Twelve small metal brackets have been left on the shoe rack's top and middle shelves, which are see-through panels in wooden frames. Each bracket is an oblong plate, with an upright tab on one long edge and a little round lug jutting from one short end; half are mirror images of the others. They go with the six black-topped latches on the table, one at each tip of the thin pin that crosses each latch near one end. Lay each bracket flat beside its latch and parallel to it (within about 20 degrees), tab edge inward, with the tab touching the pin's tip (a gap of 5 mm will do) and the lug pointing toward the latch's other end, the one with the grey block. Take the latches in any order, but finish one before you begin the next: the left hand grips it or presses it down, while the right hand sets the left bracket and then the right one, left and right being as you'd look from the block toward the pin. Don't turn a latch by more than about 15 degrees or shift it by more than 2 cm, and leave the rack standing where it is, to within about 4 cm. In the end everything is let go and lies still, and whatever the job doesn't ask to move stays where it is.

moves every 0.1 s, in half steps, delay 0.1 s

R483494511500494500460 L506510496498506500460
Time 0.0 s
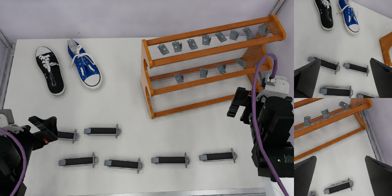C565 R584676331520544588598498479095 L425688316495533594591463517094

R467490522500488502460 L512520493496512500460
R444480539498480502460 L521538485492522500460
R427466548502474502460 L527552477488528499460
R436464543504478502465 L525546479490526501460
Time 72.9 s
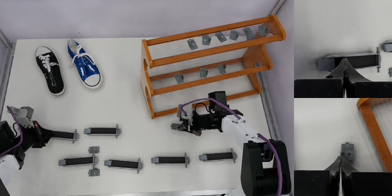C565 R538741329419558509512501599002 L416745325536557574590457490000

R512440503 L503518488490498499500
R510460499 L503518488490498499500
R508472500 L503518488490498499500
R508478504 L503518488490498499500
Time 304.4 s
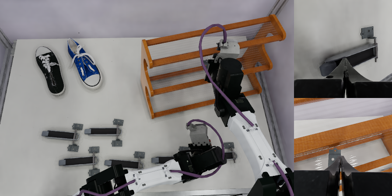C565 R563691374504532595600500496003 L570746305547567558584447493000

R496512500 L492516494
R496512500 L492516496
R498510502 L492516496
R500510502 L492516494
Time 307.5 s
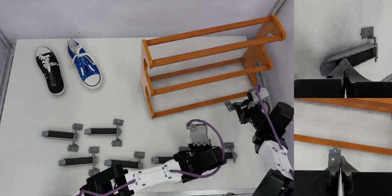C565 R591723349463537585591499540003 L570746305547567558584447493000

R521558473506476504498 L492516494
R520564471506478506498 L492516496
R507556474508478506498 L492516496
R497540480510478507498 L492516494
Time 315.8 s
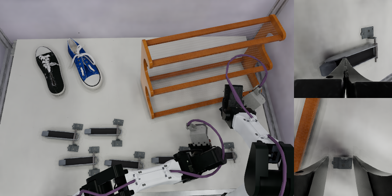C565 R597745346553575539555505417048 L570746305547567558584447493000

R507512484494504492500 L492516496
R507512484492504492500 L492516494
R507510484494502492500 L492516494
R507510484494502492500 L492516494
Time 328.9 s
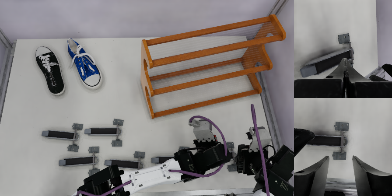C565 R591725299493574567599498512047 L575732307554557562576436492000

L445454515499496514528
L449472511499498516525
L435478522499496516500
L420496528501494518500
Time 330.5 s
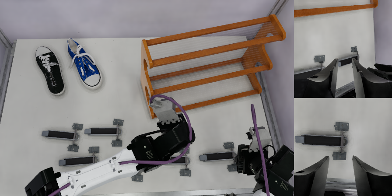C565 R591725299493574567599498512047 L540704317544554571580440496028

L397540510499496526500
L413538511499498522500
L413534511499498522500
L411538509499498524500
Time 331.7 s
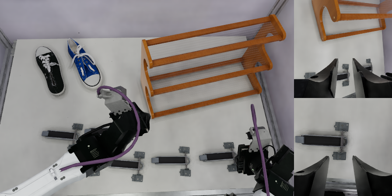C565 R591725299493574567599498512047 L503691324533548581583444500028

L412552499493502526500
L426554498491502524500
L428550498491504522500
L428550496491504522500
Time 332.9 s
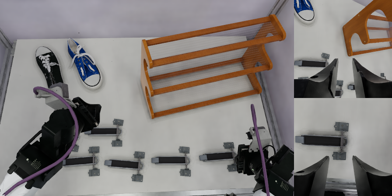C565 R591725299493574567599498512047 L465681326519539590586448504028

L426554500489500517500
L442552501487500515500
L450550499487502515500
L458554502485504515500
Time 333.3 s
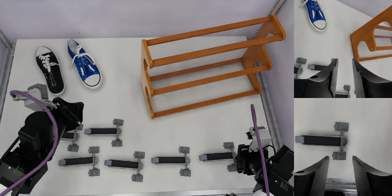C565 R591725299493574567599498512047 L453677326512535593586450507028

L456560504483502515500
L460560502483502513500
L478562503483506511500
L486564503481508509500
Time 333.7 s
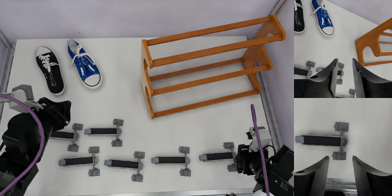C565 R591725299493574567599498512047 L444675326507532595587451510028

L492564506481508509500
L494564506481508509500
L494562506481508509500
L494562506481508509500
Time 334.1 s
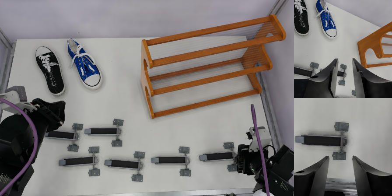C565 R591725299493574567599498512047 L440675326505531595587452511028

L494562508481506509500
L494562508482506507500
L500564508480508507500
L504566508480508507500
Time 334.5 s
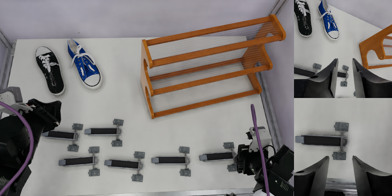C565 R591725299493574567599498512047 L438674325504530595587453511028

L510566509480510507500
L512566509480510505500
L512566509478510505500
L512566509478508505500
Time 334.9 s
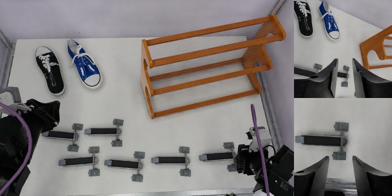C565 R591725299493574567599498512047 L437674325504530595588453511029

L509560511480506505500
L508544506486504503500
L504522502494504502500
hold
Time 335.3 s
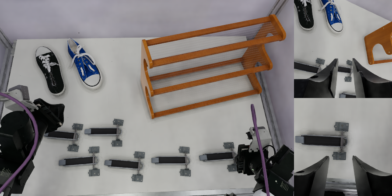C565 R591725299493574567599498512047 L438682326506539592589456513029

L500494502
L498494502
L498494502
L498494502
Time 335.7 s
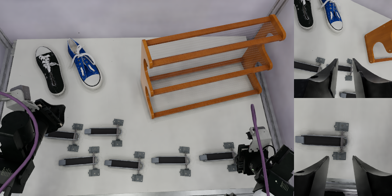C565 R591725299493574567599498512047 L438683326507539592589456512029

L498494502
L500494502
L500494502
L500494502
L500494500
L500496500
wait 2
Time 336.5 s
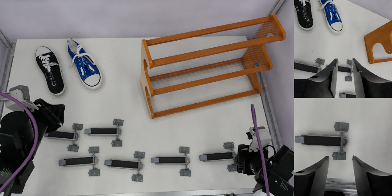C565 R591725299493574567599498512047 L438682326507538592589456511029

hold
hold
hold
hold
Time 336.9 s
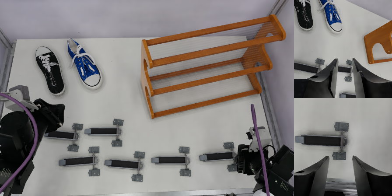C565 R591725299493574567599498512047 L438682326507538592589456511029

hold
hold
hold
hold
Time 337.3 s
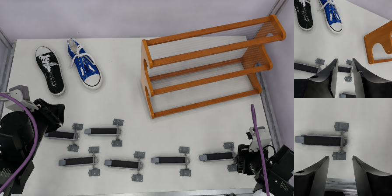C565 R591725299493574567599498512047 L438682326507538592589456511029

hold
hold
hold
hold
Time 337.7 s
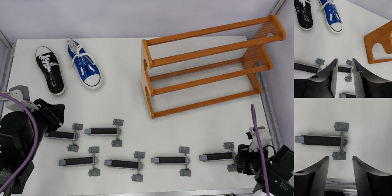C565 R591725299493574567599498512047 L438682326507538592589456511029

done
